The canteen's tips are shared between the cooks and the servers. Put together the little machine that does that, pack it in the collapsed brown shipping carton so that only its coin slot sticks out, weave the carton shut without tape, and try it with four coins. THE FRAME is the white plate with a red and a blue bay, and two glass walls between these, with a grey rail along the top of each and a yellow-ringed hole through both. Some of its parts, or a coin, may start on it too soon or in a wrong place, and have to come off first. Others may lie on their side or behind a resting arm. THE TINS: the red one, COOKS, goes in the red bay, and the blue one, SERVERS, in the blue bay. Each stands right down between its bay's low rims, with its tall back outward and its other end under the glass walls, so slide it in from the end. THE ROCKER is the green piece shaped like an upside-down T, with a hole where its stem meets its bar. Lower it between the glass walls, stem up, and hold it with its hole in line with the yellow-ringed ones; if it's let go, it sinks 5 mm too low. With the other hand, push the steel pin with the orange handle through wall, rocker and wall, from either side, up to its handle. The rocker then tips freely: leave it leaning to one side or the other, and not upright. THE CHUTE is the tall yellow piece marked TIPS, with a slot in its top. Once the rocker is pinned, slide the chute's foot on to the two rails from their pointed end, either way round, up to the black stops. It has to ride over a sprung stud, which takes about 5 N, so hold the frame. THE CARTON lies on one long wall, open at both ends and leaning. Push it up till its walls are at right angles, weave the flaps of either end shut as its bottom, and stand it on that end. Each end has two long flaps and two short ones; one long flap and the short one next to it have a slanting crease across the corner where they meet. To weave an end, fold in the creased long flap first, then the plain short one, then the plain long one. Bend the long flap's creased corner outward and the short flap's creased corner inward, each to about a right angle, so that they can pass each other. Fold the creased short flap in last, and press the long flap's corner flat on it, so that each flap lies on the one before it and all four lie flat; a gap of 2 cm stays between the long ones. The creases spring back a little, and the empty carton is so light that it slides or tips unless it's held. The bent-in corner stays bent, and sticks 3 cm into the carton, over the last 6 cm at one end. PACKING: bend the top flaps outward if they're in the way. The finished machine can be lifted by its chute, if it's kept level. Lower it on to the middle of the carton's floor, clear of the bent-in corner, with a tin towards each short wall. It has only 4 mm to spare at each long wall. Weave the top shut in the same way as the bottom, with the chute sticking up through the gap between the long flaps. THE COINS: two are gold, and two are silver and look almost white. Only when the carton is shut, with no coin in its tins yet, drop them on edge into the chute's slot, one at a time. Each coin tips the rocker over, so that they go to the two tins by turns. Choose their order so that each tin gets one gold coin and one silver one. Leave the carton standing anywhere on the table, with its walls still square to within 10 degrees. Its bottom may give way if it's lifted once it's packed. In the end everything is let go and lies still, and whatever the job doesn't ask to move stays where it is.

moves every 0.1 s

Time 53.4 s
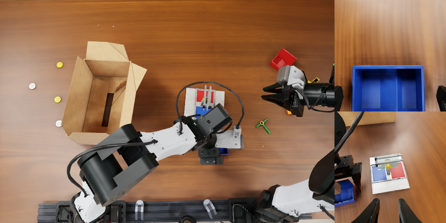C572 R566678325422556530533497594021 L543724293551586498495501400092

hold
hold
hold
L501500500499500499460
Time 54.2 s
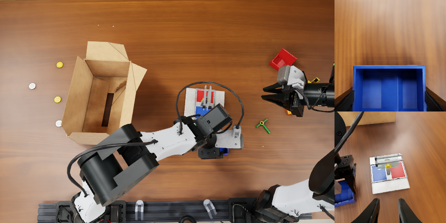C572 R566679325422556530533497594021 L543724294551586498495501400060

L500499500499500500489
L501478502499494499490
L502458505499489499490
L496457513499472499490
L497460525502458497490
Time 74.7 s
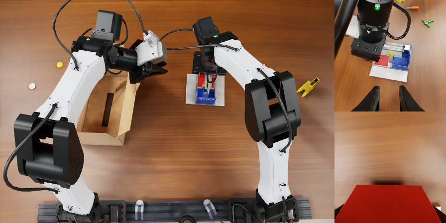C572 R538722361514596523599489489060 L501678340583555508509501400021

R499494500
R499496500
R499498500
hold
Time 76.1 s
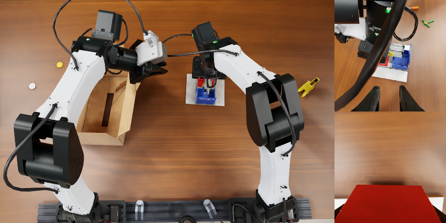C572 R538722357513596523599488491060 L501678340583555508509501400021

R493502481494500503490
R493502481493501504490
R494504484491501504490
R494505488491501504490
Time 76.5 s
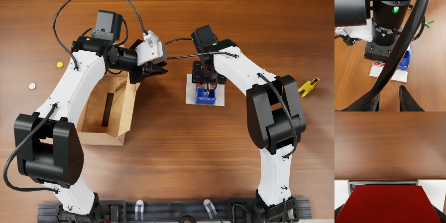C572 R537723352513598517599488492060 L501678340583555508509501400021

R496502494493502502490
R499500499494502501490
R498500504496502501490
R497504505498502502490
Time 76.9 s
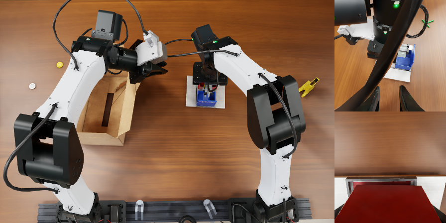C572 R538721350513598512599488493060 L501678340583555508509501400021

R497505506499502502490
R497506505498502502490
R497506505498502502490
R497506505498502502490
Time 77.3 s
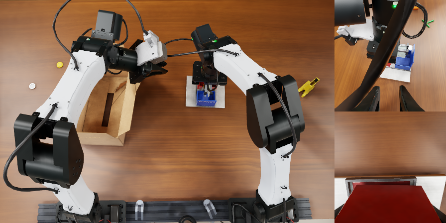C572 R537722350513598512599488493060 L501678340583555508509501400021

R498505504
R498503503
R499503501
R500503500
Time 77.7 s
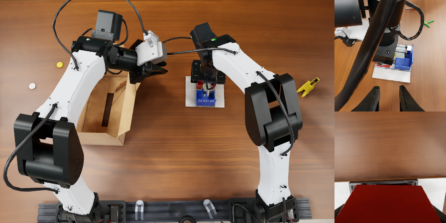C572 R536722351511599511599490492060 L501678340583555508509501400021

R501503499
R501503499
R501503498
R501502499
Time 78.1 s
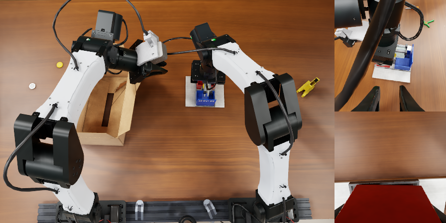C572 R536722351511599511599490492060 L501678340583555508509501400021

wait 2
R500500497
R499500495
R499500495
R501500495
R502500495500500499514
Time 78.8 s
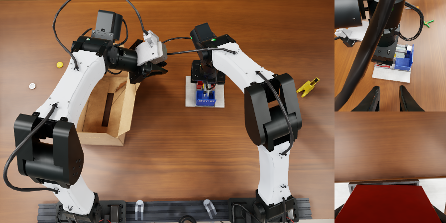C572 R536722351511599511599490491062 L501678340583555508509501400021

R502500495500500499508
R502500495
R502500495
R502500495
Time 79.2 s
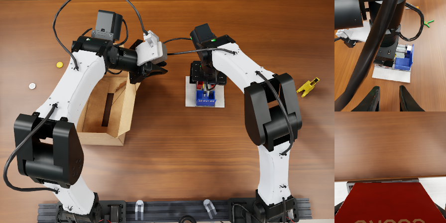C572 R536723350511599510599489491068 L501678340583555508509501400021

R501499497
R501499497
R501499497
R501499498
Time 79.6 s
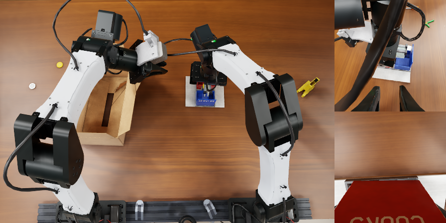C572 R537723350512599510599489491068 L501678340583555508509501400021

R496501499499499499500
R490502499
R488499502
R488497503
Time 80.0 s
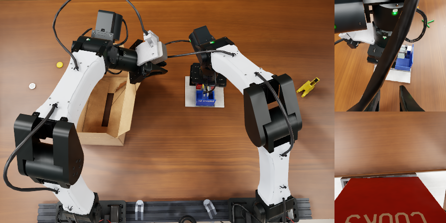C572 R537723349514599510599487491068 L501678340583555508509501400021

R488499504
R488500506500499501500
R495499508501498502524
R502497510502498503524
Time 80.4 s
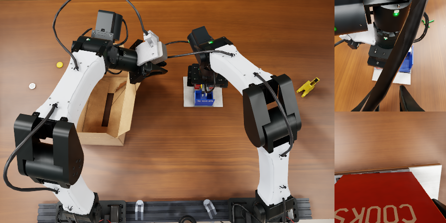C572 R536723348515598509599486492085 L501678340583555508509501400021

R497481506502499503512
R490463502501499503500
R500446495502495504500
R509432496507492506500
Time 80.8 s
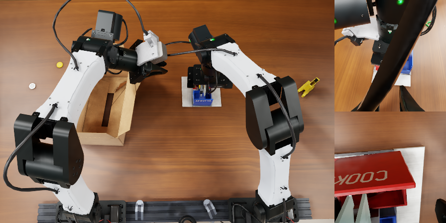C572 R538716345516599506599485495091 L501678340583555508509501400021

R522431487511487508500
R534443474511483508500
R545464464509480507460
R546476461509477507460
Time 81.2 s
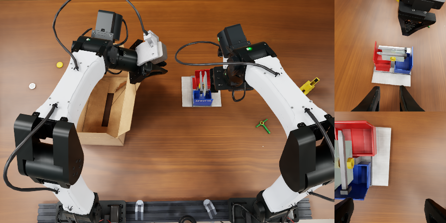C572 R551698335508598520599491506061 L501678340583555508509501400021

R546486457509475506474
R544491456510473507492
R544497456511471506500
R543501457511470506500
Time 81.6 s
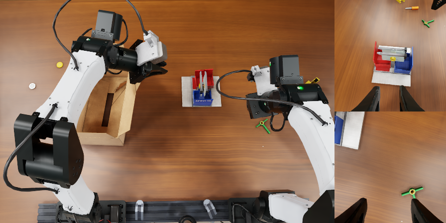C572 R570696318499595530597494523045 L501678340583555508509501400021

R542508460512470505500
R539514462512469505500
R534524466510472505500
R530530471509475504500
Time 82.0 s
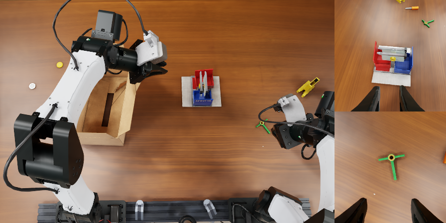C572 R587704303490593534592496538045 L501678340583555508509501400021

R515529487508480503500
R503526501508485503500
R495514506506489504500
R494505504503494504500
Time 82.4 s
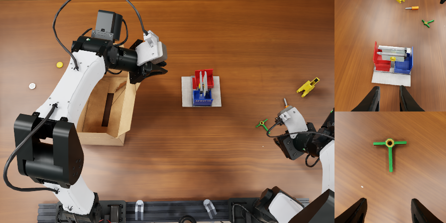C572 R590712301485592537587494549045 L501678340583555508509501400021

R496499505503497504500
R497499505503498504500
R497499505503498504500
R497499505502499504500
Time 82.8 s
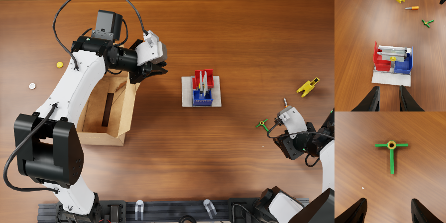C572 R589712301483591538586495551045 L501678340583555508509501400021

R498499504502499503500
R500499503
R501498503
R501499502
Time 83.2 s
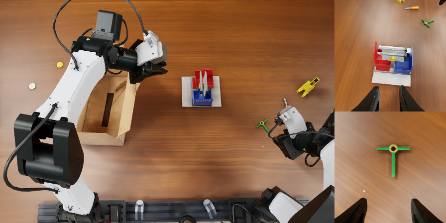C572 R589712302481590539586496551045 L501678340583555508509501400021

R501499501
R501499501
R501499501
R501499501
R501499501
R501499501
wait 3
R498507506499501499500
R496514511498501498500
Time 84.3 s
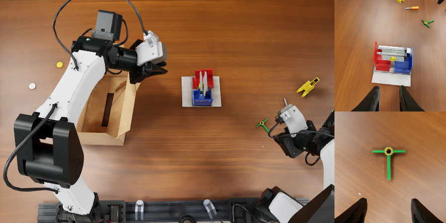C572 R590712304482589541586493551045 L501678340583555508509501400021

R492521512496501499500
R488525509495500501500
R489529501494500502500
R490531494494501502500
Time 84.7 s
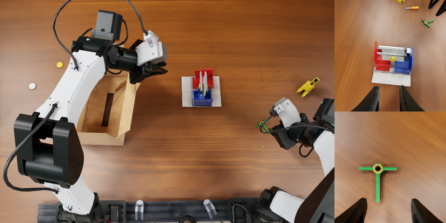C572 R589718310483589542585492552045 L501678340583555508509501400021

R491528491495500502500
R491525491497499503500
R492518491497498502500
R491512490496498502500
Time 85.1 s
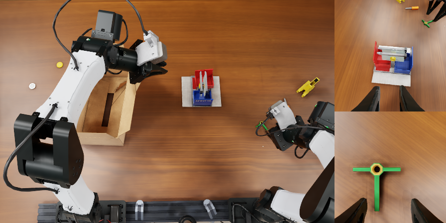C572 R588724310483589541585493551045 L501678340583555508509501400021

R492508491497499502500
R492507492497499502500
R492507492497499502500
R492507492497499502500
R493505494498499502500
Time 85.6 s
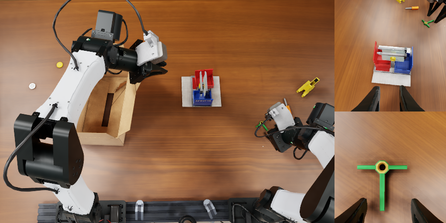C572 R587725309482590540585494552045 L501678340583555508509501400021

R495503496
R497501498
hold
hold
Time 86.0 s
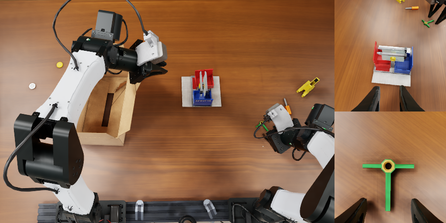C572 R586725308481590539585495552045 L501678340583555508509501400021

hold
hold
R500500500500500500460
R500500500500500500460
R500500500500500500480
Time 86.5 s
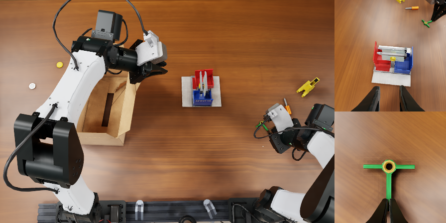C572 R586725308481590539585496552005 L501678340583555508509501400021

hold
hold
hold
R497479505501502503497
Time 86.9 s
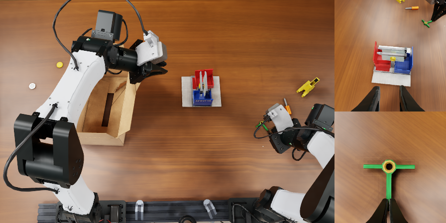C572 R586725307480590538585497552004 L501678340583555508509501400021

R494457509502504506497
R480449524499515517497
R471449544498526525497
R463460542489533533497
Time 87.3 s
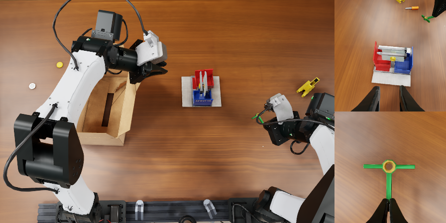C572 R577714312469588537590515542004 L501678340583555508509501400021

R461467534481537537497
R465470531476538537497
R467470531474538536497
R469471530471536534497
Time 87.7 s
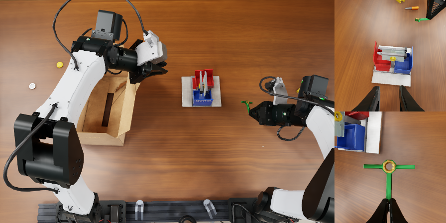C572 R564708319450581529585552501004 L501678340583555508509501400021

R469471529468535533497
R471472529465533532497
R471472529463531531497
R471472528461529529497
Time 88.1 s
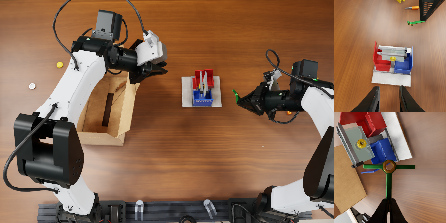C572 R553702324433572518559567454004 L501678340583555508509501400021

R471472528460527527497
R470471529458525525497
R470472529456524524497
R468472530454522522497
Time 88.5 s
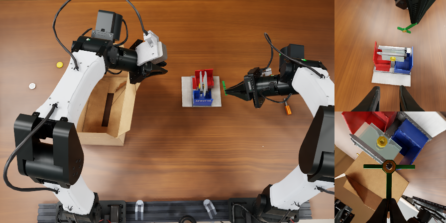C572 R544696330421561507532552421004 L501678340583555508509501400021

R466471530452520521497
R464473532455517517497
R463476533458515514497
R475496523470511508497
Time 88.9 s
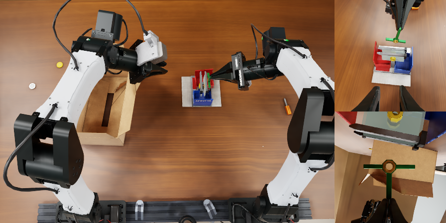C572 R530689340411545495510510401004 L501678340583555508509501400021

R489515513480508503497
R499515507489505501497
R502509504494503500497
R502503502497502500497
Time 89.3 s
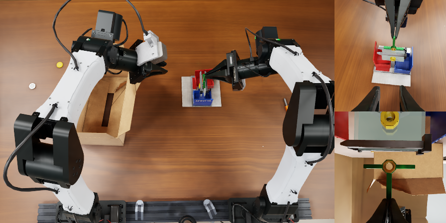C572 R528692342410543494506498400004 L501678340583555508509501400021

R502502502
R502502502
R502502501
R502502501
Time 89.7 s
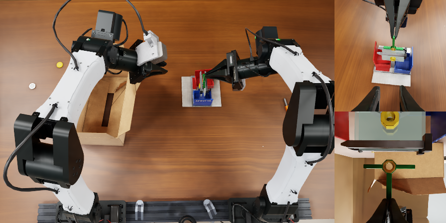C572 R528692342410543494505497400004 L501678340583555508509501400021

R502502501
R501502501
R501501501
hold
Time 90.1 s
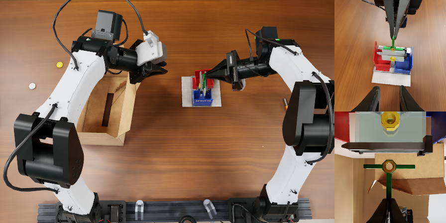C572 R528693342410543494505497400004 L501678340583555508509501400021

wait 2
R506499502501499502497
R511499504502498504497
R510502505504498504497
R507501510508498502497
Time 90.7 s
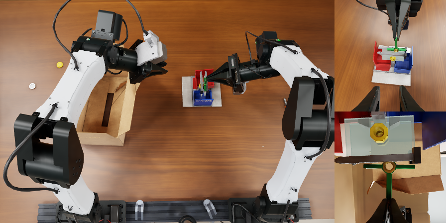C572 R530695341408539491506492400004 L501678340583555508509501400021

R504502508508498500497
R504504508507499499497
R504507508506500499497
R504510507505500499497
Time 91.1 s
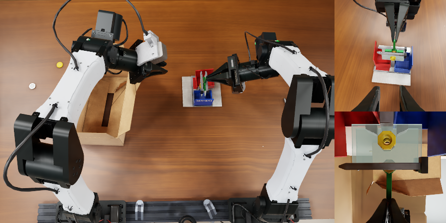C572 R530697342408539492507496400004 L501678340583555508509501400021

R504513504
R504515502
R501515500500500499497
R498513499498499499497
